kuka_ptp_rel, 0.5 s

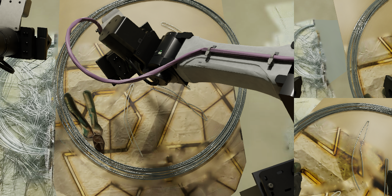R joints 43 107 75 -18 14 16, 383 -7 135, 62 24 -75, 37 -93 0, 89. L joints -11 112 93 -41 8 13, 474 189 158, 46 -24 -86, -46 -89 1, 89. Camera 1 -1 852, 33 -3 -94, -31 -95 -8

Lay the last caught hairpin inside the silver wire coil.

R: GRIP(89.6)
L: PTP_REL {A1 0.18, A2 0.07, A3 0.00, A4 0.01, A5 0.27, A6 0.02}
L: GRIP(89.6)
